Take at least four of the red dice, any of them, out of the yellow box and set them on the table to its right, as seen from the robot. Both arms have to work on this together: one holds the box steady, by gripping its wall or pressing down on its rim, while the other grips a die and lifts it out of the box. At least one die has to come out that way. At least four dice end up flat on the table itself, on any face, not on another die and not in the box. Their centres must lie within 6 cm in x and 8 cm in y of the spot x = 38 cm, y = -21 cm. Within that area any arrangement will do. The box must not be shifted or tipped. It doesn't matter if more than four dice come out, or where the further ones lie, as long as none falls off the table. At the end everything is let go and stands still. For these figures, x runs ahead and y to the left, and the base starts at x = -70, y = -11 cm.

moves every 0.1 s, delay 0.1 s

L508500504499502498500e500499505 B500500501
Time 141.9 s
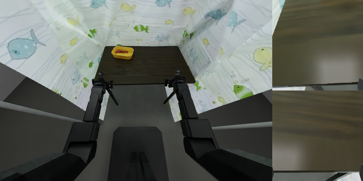C561 R576631346510552585599484498099e581610228 L435633344489551585599517502100e430611227

L529500515497507494500e500498519
L558501526494514490500e501495537
L582496536491520489500e502490555
L595493535488524490500e504484566
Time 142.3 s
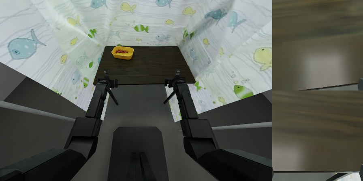C561 R576631346510552585599484498099e581610228 L451635349507558581599505488100e430609235

L599492527486527492500e505478570
L593491517485528495500e507472570
L580490509485526499500e508467566
L562490505486523503500e509465559
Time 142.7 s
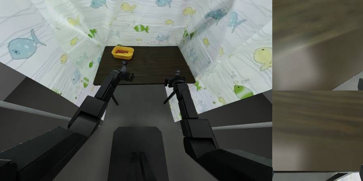C561 R576631346510552585599484498099e581610228 L490631357542570557587487452100e431601260

L545491502489519505500e508466549
L529493501491513504500e507472537
L515497500495508504500e505482522
L506499502498503502500e503492510
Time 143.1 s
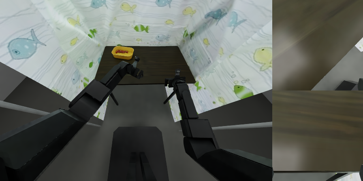C561 R576631346510552585599484498099e581610228 L506628356550579535574482435100e433589277

L504499501
L504498501
L505496501
L505496502
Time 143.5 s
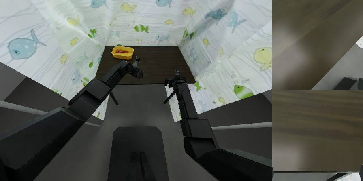C561 R576631346510552585599484498099e581610228 L506629356549581533573482434100e434588279

L504496502
L503497501
hold
hold
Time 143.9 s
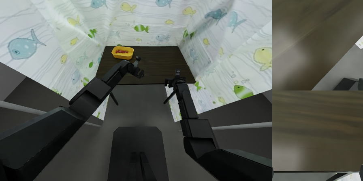C561 R576631346510552585599484498099e581610228 L507628357549580533573482434100e434588280

hold
R498497502e501499503
R492490508500500501500e504497510
R481483514500500503500e508494519
R472470523501499504500e512490531
R469462525501498504500e517486539
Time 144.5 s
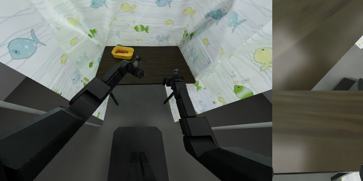C561 R571630348509555583599489496099e582609232 L507628357549580533573482434100e434588280

R465461521500498504500e519482542
R460466515496498504500e519478545
R458473508493497504500e519474546
R461478501492497503500e518471544
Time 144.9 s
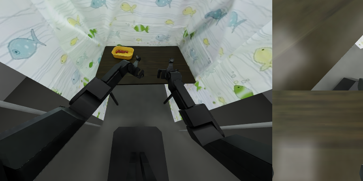C561 R557619354505562578600498495099e588602249 L507628357550580533573482434100e434588280

R468487493489497502500e518470540
R476495486487498500500e517469536
R483499483487499499500e515470532
R489501481488499498500e513472527
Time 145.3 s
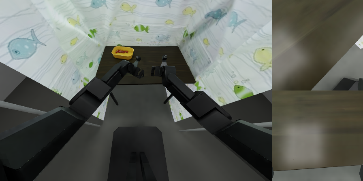C561 R545618350501577564600503495099e593592264 L507628357550580533573482434100e434588280

R496502482489500498500e511476521
R500502486492500498500e509481515
R502500492496500498500e506487509
R502498497e504493504
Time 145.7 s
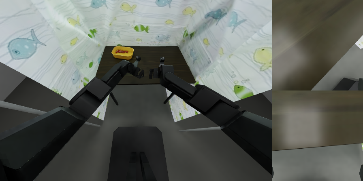C561 R543620343503585552600500493099e597584272 L507628357550580533573482434100e434588280

R502497499
R502496500
R503497500
R503497501
R503497501
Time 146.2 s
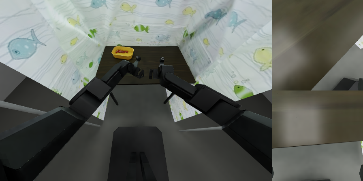C561 R542620343503586551600500493099e597583273 L507628357550580533573482434100e434588280

R502497501
R500498500
hold
hold
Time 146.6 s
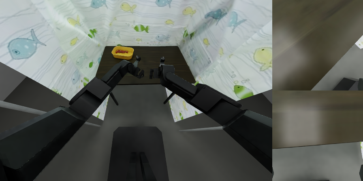C561 R543619343504586551600500493099e598582273 L507628357550580533573482434100e434588280

hold
B505498503
B510497507
B514495509
B518494510
B519494511
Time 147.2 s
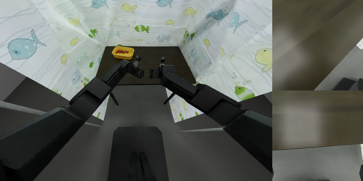C560 R544614350503586551600500496099e600577281 L508623363549580534574482436100e436583284

B519494511
B519494511
B519493511
B519493511
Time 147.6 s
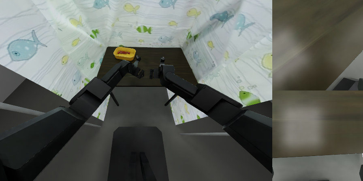C560 R541618349503586551600500494099e596581279 L505627362549580533573482435100e432587285

B519493511
B519493510
B519493510
B519493510
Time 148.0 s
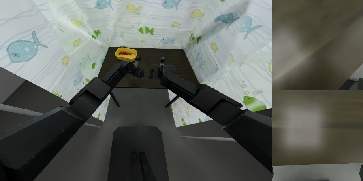C560 R544613348503586551600500495099e599576278 L508622361549580533574482435100e436581283

B519493511
B519494511
B519494511
B519494511
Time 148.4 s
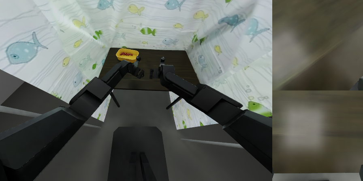C560 R539616354503586551600500495099e595579285 L502625367549580534574482435100e431584289

B519493511
B519493511
B519493511
B519493511
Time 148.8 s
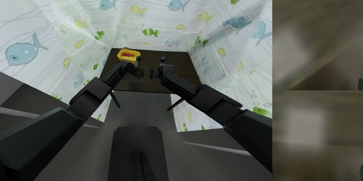C560 R542615349503586551600500495099e598578280 L506624362549580534574482435100e434584284

B519493511
B519493510
B519493511
B519493511
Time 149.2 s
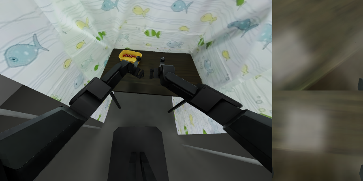C560 R540614349503586551600500494099e596577280 L504623363549580533574482435100e432583285

B519493511
B519493511
B519494511
B519494511
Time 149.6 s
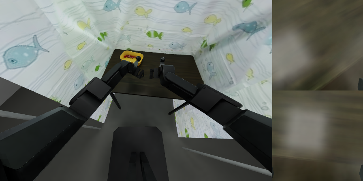C560 R544613349503586551600500495099e599576280 L508622363549580533574482435100e436582285

B519494511
B519493511
B519493510
B519493510
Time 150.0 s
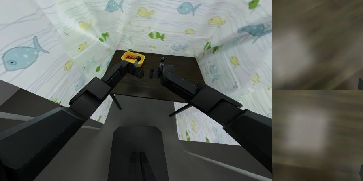C560 R543617349504586551600500494099e598580279 L507626362549580533573482434100e434585285

B519493510
B519493511
B519493511
B519493511
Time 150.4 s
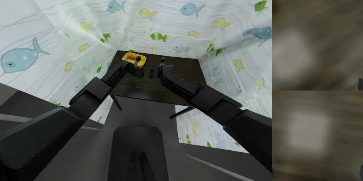C560 R546612349503586551600500495099e601575280 L509621363549580533574482435100e437581285

B519493511
B519493511
B519493511
B518493511
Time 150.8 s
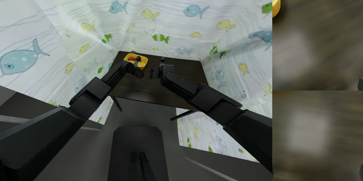C560 R543616349503586551600500494099e598579280 L507625363549580533573482434100e434584286

B518493511
B518493511
B519494511
B519494511
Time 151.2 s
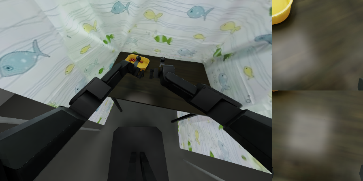C560 R540614345503586551600500494099e596577276 L504623359549580533574482435100e432583281

B519493510
B519493511
B519493510
B519493511
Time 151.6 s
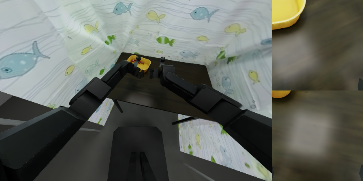C560 R545614351503586551600500495099e600577282 L508623365549580533574482435100e437582287

B519493511
B519493511
B519493511
B519493511
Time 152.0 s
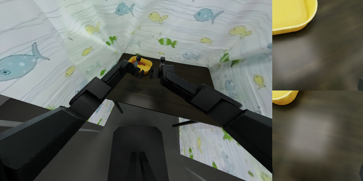C560 R543615350503586551600500494099e598578280 L506624363549580533574482435100e434584285

B519493511
B519493511
B519493511
B519493511
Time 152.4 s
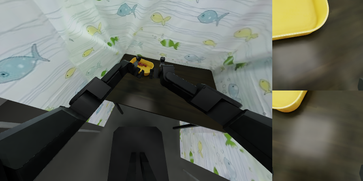C560 R544615348503586551600500494099e599578279 L507624362549580533573482435100e435583284

B518493511
B518493511
B518493510
B519494510
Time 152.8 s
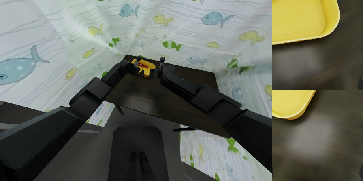C560 R545616350503586551600500495099e600579281 L508624364549580533574482435100e436584286

B519494510
B519493511
B519493511
B519494511
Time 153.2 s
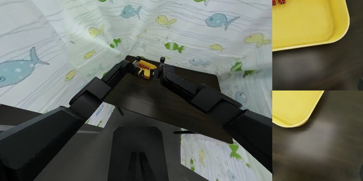C560 R541614349503586551600500494099e596576280 L505622363549580533573482434100e432582286

B519494511
B519494511
B519494511
B519494511
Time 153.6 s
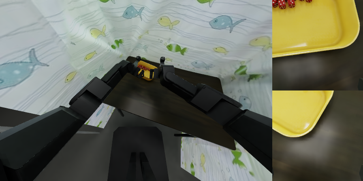C561 R541613346503586551600500495099e596576277 L505622360549580533574482435100e433581282

B519494511
B519494511
B519495511
B519495511
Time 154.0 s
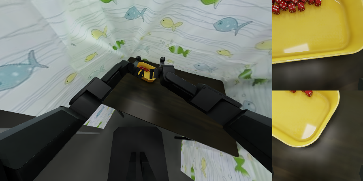C560 R547617349503586551600500495099e603580280 L511626362549580534574482435100e439585284

B519495511
B519495510
B520494510
B520494510
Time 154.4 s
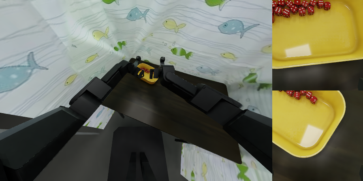C559 R541615352503586551600500495099e597578283 L505624366549580534574482435100e433583287

B520494511
B520494511
B519495511
B519495511
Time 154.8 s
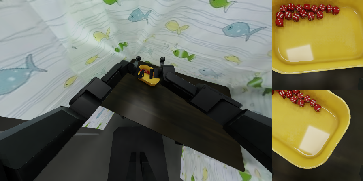C560 R543614350503586551600500496099e599577281 L507623363549580534574482436100e435582285

B519495511
B519494511
B519494511
B519494511
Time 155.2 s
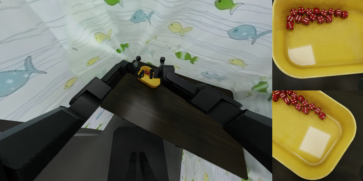C560 R542618352503586551600500495099e598580283 L505626365549580534574482435100e434586287

B519494511
B519495511
B520495510
B520495511
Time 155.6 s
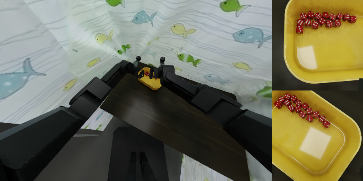C560 R542616350503586551600500495099e597579281 L505624363549580533574482435100e433584285

B520494511
B520494511
B519494511
B519494511
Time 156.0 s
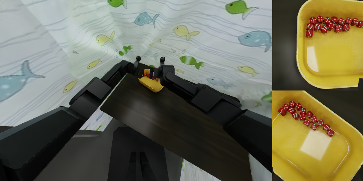C560 R540617350503586551600500495099e595579280 L503625363549580533574482435100e431585285

B519495511
B519495511
B515496507
B510497504
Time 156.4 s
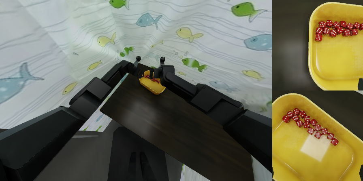C560 R543612351504586551600500493099e597575281 L507621366550580533573482434100e434580289

B505499502
hold
hold
hold
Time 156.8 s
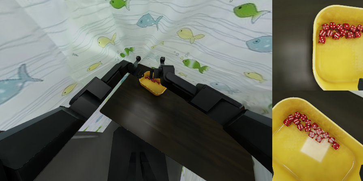C560 R544614348504586551600500494099e599577278 L508623362549580533573482434100e435583285

R506507500499494498460 L506508505500500500460
R512514500498488495460 L512515511500501500460
R530527499498485492460 L519523515499501501460
R540538498497483491462 L524525516499501501460
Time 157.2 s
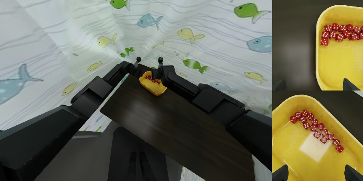C560 R542616349497585552600498510056e602576277 L509627365550580533573482434057e438581287

R545546497495485489478 L521525512498501501476
R542550495494484488493 L515525509498500502492
R528545499494484489500 L508520507
R521538504495486490500 L507516504
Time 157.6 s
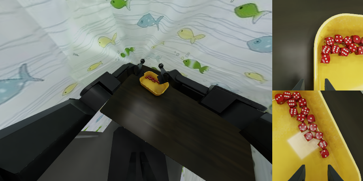C560 R553630349493587548591487538025e610571274 L517635370551580533572482433023e448577293

R512527507497490493500 L505508502499500501489
R509516510499495495500 L504502500499501501489
R506509506499498497500 L504498501500501501482
R502507502 L504497502501500501489
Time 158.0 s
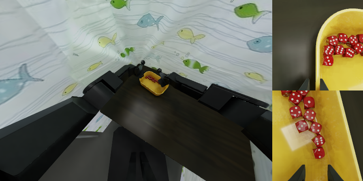C560 R557639350493590544584481551025e610569276 L518639370550580532572481434007e451575295

R498503502 L505498501
R498502502 L505498500
R499502501 L505498500
R500503501 L505497500
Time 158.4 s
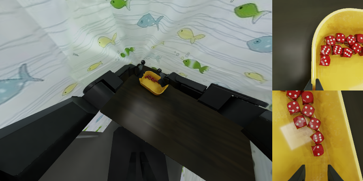C560 R557639350494590543584481551025e610569276 L518639371550581532572482433003e451575295

R499502501 L503498500
L501498501
hold
hold
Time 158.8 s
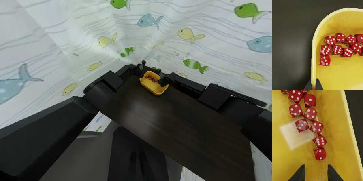C560 R556640351494590543584481551025e609569277 L519639370550581532572482433003e452575295

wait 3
R501503503501496500500
R502507505501493500500
R506510506499497499500
R505510505
R500506502
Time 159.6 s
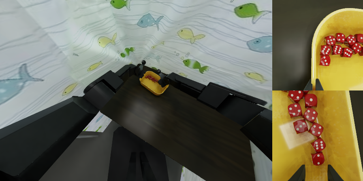C560 R557642352491590543580480557025e609569278 L519638370549581532572482433003e452575295

R497505501
R499506502
R500508503
R500505502
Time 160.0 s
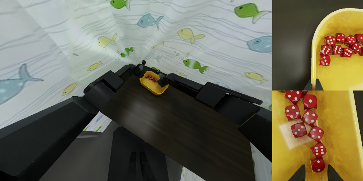C560 R557645354491590543580481557025e607569279 L519638370549581532572482433003e452575295

R500504501
R500504502
R500504501500500500483
R500502500500500500483
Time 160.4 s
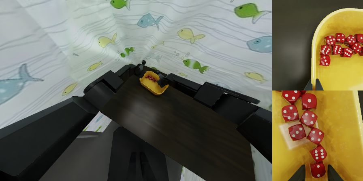C560 R557647354491590543580481557021e606570279 L519638370549581532572482433003e452575295

R500500500500500500492
R500500500500500500494
R500500500500500500494
R500500500500500500494
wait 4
R502492499
R503485499
